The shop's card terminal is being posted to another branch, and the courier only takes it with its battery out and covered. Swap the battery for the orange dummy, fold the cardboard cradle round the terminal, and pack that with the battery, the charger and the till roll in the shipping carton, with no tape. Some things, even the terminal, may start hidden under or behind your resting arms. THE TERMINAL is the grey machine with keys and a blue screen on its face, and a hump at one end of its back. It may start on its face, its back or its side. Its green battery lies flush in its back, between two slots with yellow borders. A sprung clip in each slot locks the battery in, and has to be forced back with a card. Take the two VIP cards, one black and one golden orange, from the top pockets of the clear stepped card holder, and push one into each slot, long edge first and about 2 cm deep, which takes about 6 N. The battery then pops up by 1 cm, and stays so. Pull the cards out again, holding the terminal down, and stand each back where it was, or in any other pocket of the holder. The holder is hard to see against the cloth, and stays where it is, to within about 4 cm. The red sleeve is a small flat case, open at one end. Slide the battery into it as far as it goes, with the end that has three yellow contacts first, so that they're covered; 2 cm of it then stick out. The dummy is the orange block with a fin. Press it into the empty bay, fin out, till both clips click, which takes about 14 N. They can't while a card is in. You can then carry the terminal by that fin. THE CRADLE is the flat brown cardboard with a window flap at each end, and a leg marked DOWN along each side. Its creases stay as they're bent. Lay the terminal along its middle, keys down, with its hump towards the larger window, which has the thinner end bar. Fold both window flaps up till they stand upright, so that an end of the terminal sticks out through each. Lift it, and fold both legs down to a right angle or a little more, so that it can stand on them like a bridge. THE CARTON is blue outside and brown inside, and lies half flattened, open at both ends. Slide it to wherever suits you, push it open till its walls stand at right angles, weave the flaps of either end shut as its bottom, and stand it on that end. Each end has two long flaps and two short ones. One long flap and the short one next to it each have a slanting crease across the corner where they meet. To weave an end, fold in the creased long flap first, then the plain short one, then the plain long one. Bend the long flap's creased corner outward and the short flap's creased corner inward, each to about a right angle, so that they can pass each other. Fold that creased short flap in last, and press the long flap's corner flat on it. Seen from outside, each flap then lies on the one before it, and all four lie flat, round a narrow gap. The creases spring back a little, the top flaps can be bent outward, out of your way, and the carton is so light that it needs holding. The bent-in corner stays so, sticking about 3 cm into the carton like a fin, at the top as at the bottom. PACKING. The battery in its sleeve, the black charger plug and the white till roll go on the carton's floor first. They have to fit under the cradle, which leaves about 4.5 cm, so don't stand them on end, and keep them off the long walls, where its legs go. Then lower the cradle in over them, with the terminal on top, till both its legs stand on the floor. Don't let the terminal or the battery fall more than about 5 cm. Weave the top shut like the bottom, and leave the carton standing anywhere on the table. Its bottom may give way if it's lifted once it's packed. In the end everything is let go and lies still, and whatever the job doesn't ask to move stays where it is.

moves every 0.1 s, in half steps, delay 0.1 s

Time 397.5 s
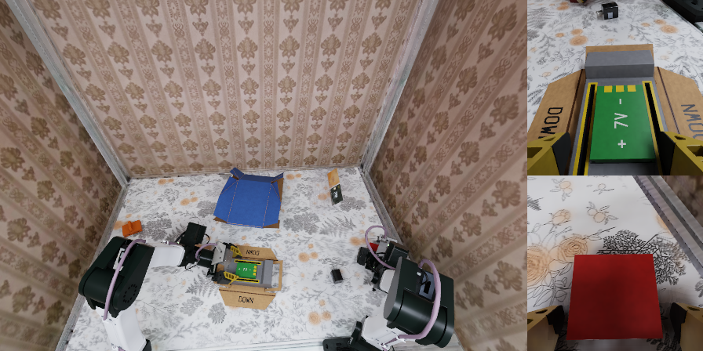C547 R601719349525570567594499465080 L476709336591541491489503401067

R496506499 L496512486490498503500
R496504501 L496512486490498503500
R496504501 L496512486490498503500
R496504501 L496510488492498504500
R496504499 L496506492495498502500
R496504499 L499504497
R496504499
R496504501
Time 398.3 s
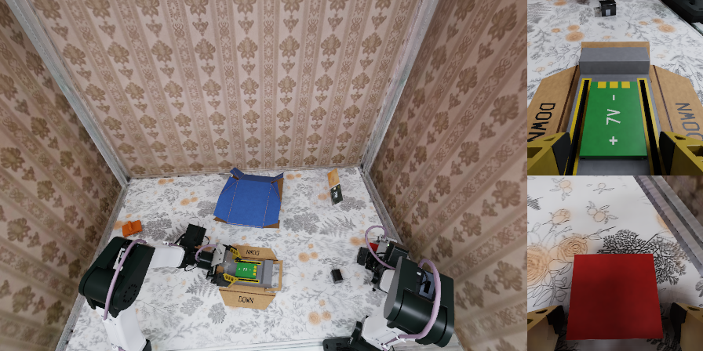C547 R601719349525570567594499465080 L476710334590542490489499401067

R496504501
R496504499
R496504499
R496504499
R496504501
R496504501
R496504501
R496504501
R497504501
R497502501
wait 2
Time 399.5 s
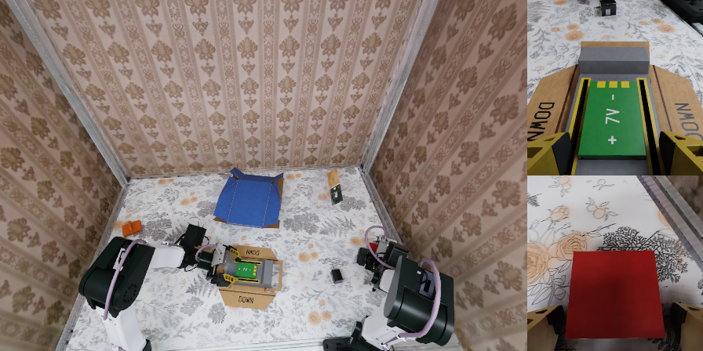C547 R601719349525571566594500465080 L476710334590542490490499401067

R497500501500498500460 L500500500500500500460
R497500501500498500460 L500500500500500500460
R497500501500498500460 L500500500500500500460
R497500501500498500460 L500500500500500500460
R497500501500498500460 L500500500500500500460
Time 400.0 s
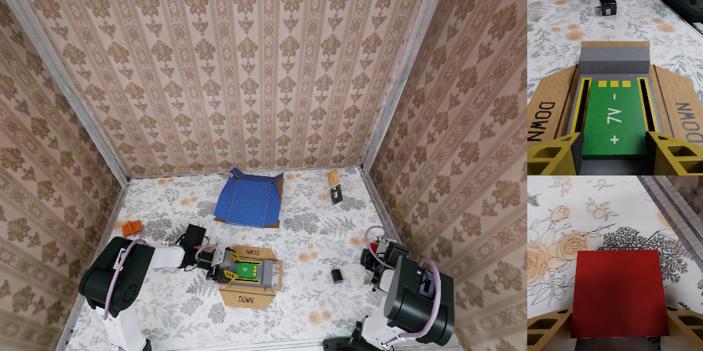C547 R601719349525571566594499465054 L476710334590542490490499401046

R497500501500498500460 L501500498500500500460
hold
hold
hold
hold
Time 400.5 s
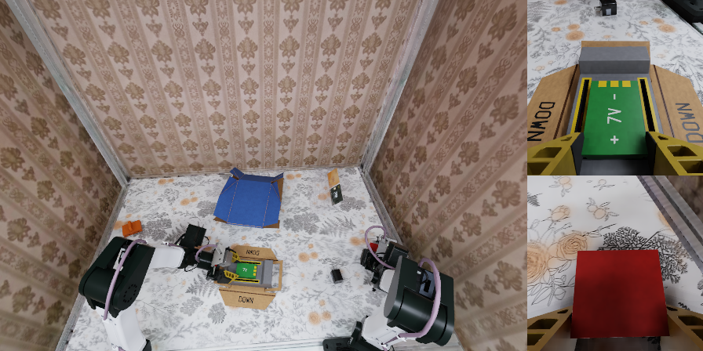C547 R601719349525571566594499466054 L476711334590542490490499401046

R497490501 L498498499
R497480501 L498496499
R500458500 L500494500
R500438500 L500492500
R482422502502490501490 L500492500
R460418500502482501490 L500490500
R457444495497482503490 L500490500
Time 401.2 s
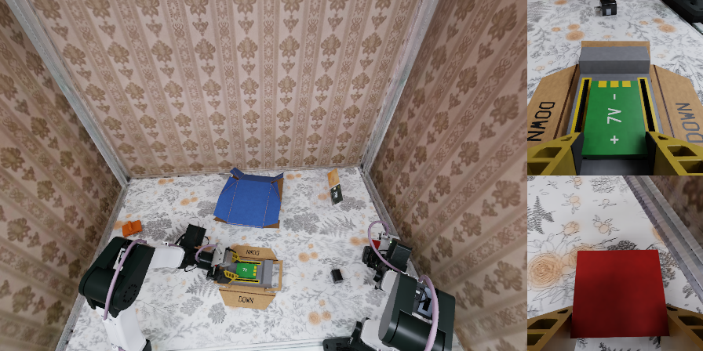C547 R600711348525569568594499467054 L476711334590542490490499401046

R436462490494474504490 L500488500
R424470488492466504490 L500486500
R427470489495466502490 L500486500
R423464490499464502490 L500484500
R417468488497462501490 L500482500
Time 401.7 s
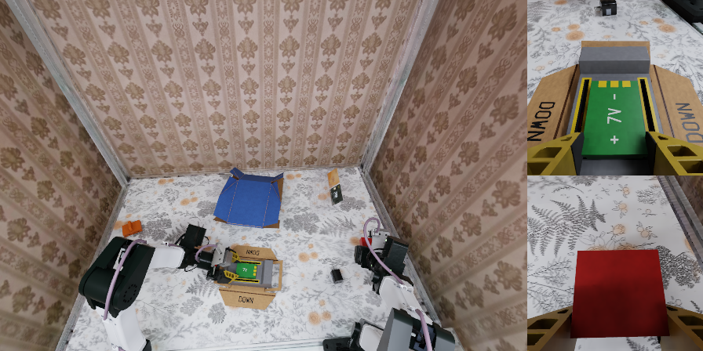C547 R589704347512570570599499484054 L476711334590542490490499401046

R427470491497466501490 L500482500
R424470488499464502490 L500480500
R420470486499464502490 L500478500
R429468492501468503490 L500478500
R423466490501464503490 L499460502
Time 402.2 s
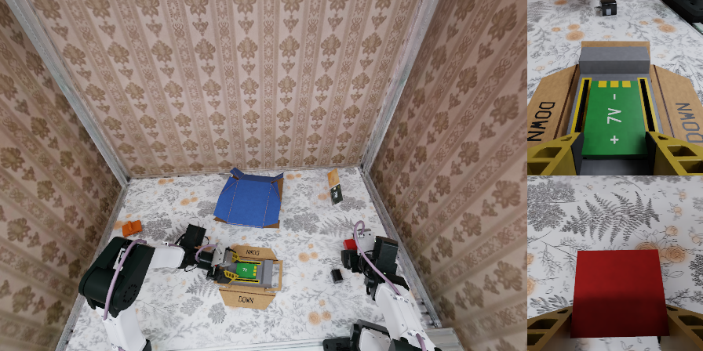C547 R574702344495571570600499508054 L476710334590542490490499401046

R421468489499462502490 L497442501
R431466492502468501490 L499438502
R431466492504468501490 L473432510504502508490
R433466491504470501490 L449432518505502515490
R431466492504468501490 L433434521506502519490
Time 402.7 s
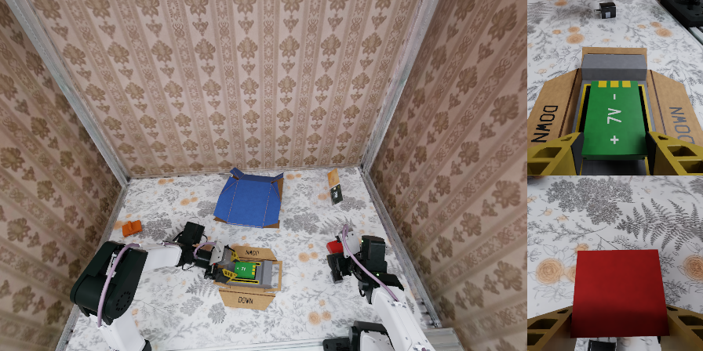C547 R560700342480572566596500530054 L474706334589545491491498400046

R422464491504464501490 L433442510505504521490
R414464491504462501490 L443450494503506522490
R429468492504468501490 L460460486500508517490
R429472492503468503490 L485464484500506511490
R425476490501466503490 L505466485502506505490
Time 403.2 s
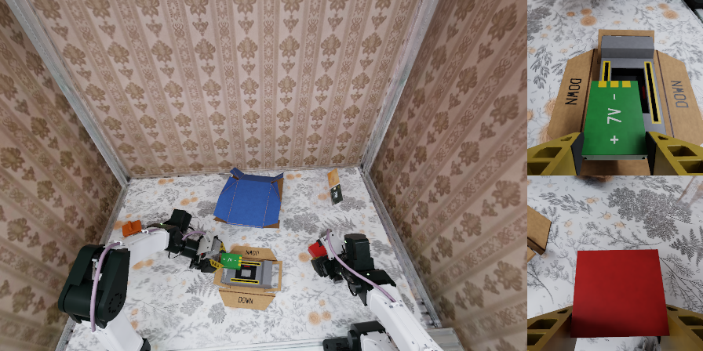C547 R545698340465571560586499552054 L463700339583556493492498400046

R433476491501468503490 L510466489504504501490
R426474493503466503490 L518464492504504499490
R421472495506464502490 L522466491
R427474497505468504490 L520468492
R423472500507468505490 L514468496
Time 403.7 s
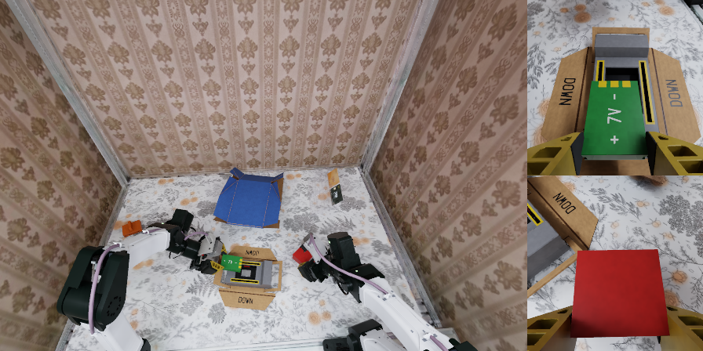C547 R532699336453574548572501570054 L465700337581558491491497400047

R418468503511466506490 L508468501506500496490
R424466505511468506490 L506470500506500496490
R420468505512466508490 L506470500506502496490
R413470505512464508490 L506470500506502496490
R422472504509466510490 L506470500506502496490
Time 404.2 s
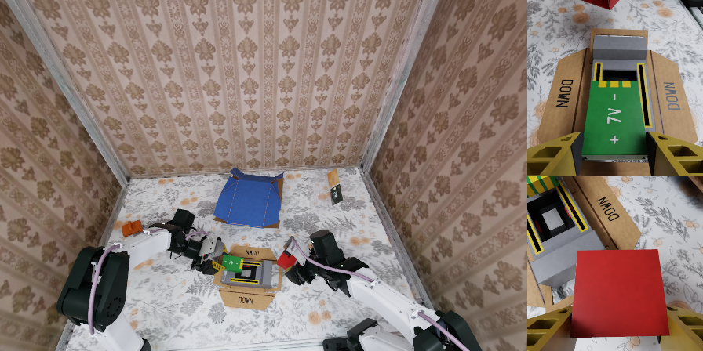C547 R519700334444575536556501583054 L465700337581558490491496400047

R418474503509466510490 L506470500508502494490
R422474504509468510490 L508470503508502494490
R419476501509466510490 L506470500508502494490
R441472505509476510490 L506470500506502496490
R447474505509480510490 L506470500506502496490
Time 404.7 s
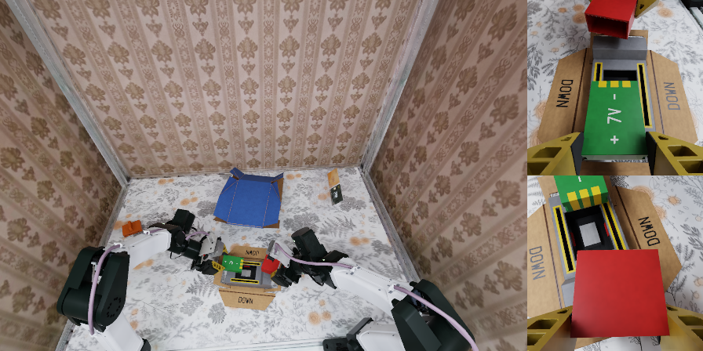C547 R506702332438574524537501593054 L465700337581558490491496400047

R451476506507482509490 L506470500506502496490
R449480505507482509490 L506470500508502494490
R454480505506484508490 L506470502508502494490
R458476504506484508490 L506470500508502494490
R464474504506488508490 L506470500506502496490
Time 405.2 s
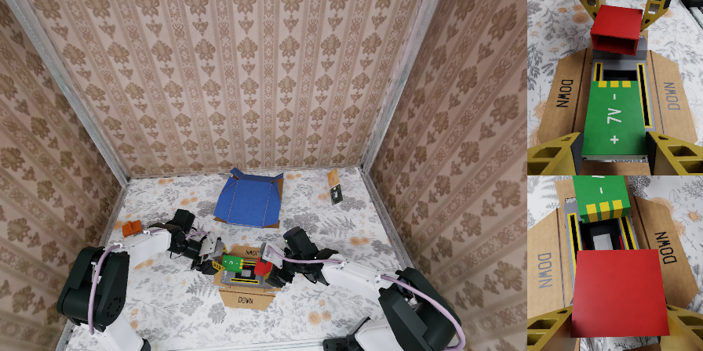C547 R501703331435574519528501596054 L465700337581558490491496400047

R466476505506488508490 L506470500506502496490
R469482504506490508490 L506470500506502496490
R467486503504488508490 L506470500508502494490
R469482504504490508490 L506470502508502494490
R473478505504492508490 L506472500508502496490
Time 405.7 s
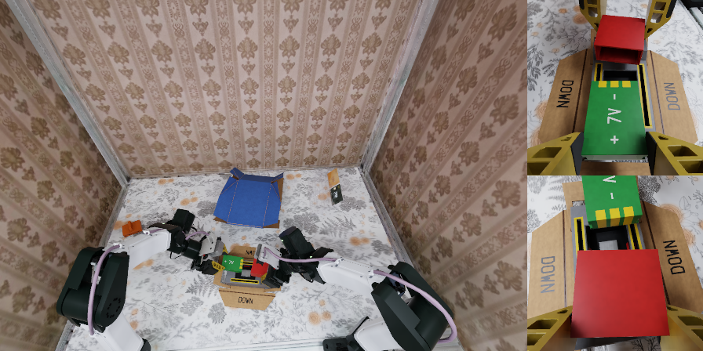C547 R498704331434574516524500597054 L465700337581558491491496400047

R475474506506494508490 L506476500506502496490
R476474506506496508490 L506478500504502495490
R478476507504496508490 L506478500506502496490
R481476506504496508490 L506478500506502496490
R483478507502496507490 L506478500506502496490
